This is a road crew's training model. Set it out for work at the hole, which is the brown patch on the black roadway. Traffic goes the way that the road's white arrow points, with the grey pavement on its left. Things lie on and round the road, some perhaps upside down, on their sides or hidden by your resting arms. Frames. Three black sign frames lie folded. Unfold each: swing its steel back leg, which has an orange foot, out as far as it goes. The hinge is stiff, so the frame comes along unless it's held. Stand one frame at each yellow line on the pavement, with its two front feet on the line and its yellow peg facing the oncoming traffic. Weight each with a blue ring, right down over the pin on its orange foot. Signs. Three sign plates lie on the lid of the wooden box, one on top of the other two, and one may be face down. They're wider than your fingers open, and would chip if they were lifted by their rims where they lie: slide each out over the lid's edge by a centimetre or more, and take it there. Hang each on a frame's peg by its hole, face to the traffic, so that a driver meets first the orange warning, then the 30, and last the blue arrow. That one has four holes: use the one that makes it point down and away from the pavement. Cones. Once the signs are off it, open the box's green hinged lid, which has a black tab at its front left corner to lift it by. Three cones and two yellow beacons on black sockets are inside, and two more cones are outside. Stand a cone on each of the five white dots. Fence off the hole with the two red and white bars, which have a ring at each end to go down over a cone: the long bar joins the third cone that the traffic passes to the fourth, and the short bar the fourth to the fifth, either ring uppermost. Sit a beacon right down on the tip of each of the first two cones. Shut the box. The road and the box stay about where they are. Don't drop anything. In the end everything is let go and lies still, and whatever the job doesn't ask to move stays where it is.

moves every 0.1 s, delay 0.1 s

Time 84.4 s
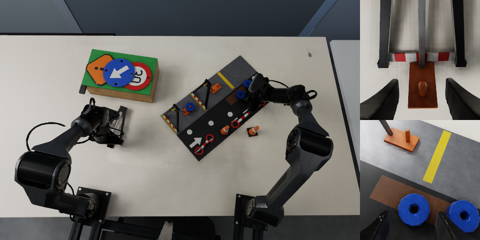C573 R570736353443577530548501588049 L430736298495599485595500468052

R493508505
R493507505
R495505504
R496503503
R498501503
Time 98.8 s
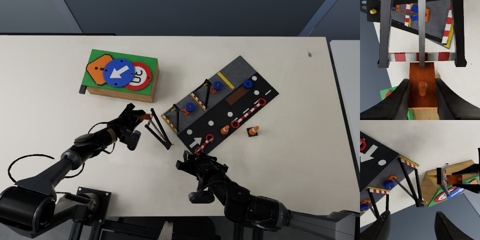C573 R512690281465572560410457500047 L469711320560558555467581451028

R497500500 L535486497505515496490
R497500500 L538484496506516496490
R498501500 L541484495507517496490
R498501501 L536485496506515495490
R498501501 L534484495506514495490
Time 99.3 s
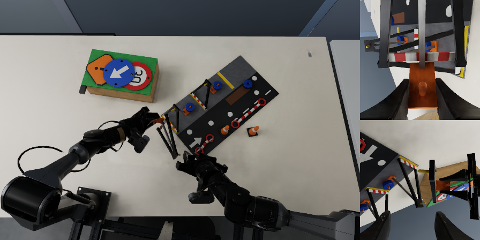C573 R512690280465572560410456500047 L482709316572554543459584465028

L531484496505513496490
L530485496505512496490
L527486497505510496490
L523487498504508496490
L519487499503506496490
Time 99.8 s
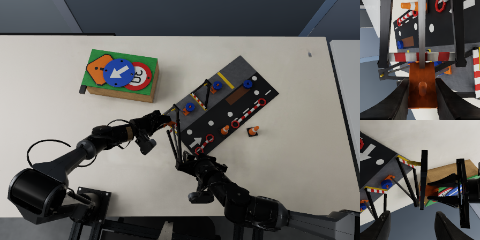C573 R511690281464571561410456499047 L492707313579550534455586476028

L517487500503505496490
L516488500503505496490
L515488501502505497490
L515488501502504497490
L514488500502504496490
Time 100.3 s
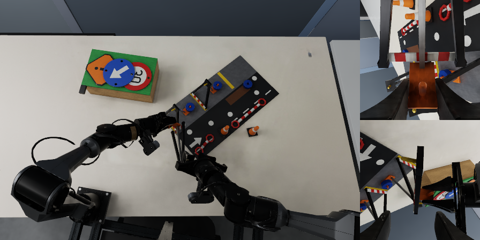C573 R511690281464571561410456499047 L497706312582549529454587483028

L511490501501502496490
L509490502501501496490
L507490504500501496490
L507490504500500496490
L506490505500500496490
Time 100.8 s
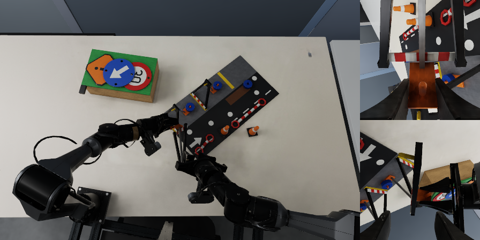C573 R511690281465571560410456499047 L499705310583548527454587486028

L505490505500499496490
L505491504500499497490
L503494502
L502497501
hold
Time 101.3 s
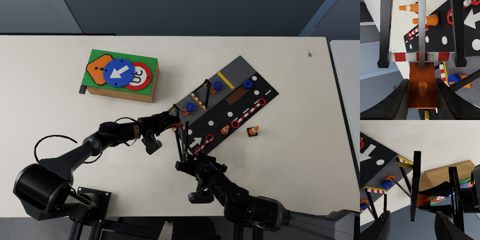C573 R511690281465571560410456499047 L500703312584546528456589486028

hold
hold
hold
R498505504500500500487
R496509508500500500487
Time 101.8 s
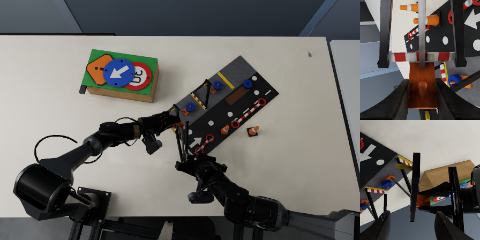C573 R511690281465571560410456499047 L500703312584546528456589486028

R494512511500500501494
R495512512
R496508509
R497507508
R497506508
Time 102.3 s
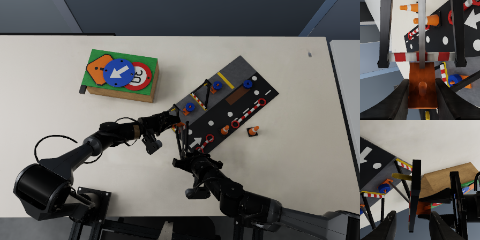C573 R509695284464571560410456498034 L500703312584546528456589486028

R497507508
R499504506
R499504506
R499504507
R498506507
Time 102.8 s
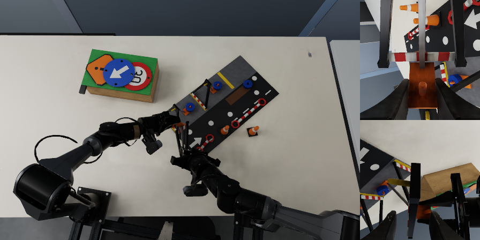C573 R507697286463571560410456498034 L500703312584546528456589486028

R498506507
R499504506
R501501504
R502500503
R502500502
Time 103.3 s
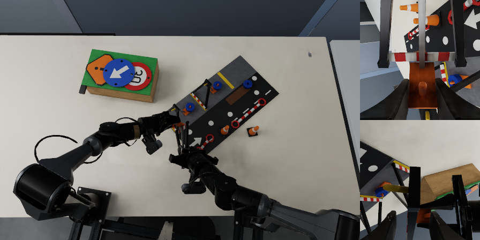C573 R506699287463571560410456498034 L500703312584546528456589486028

R502500502
R502500502
R502500502
hold
hold
hold
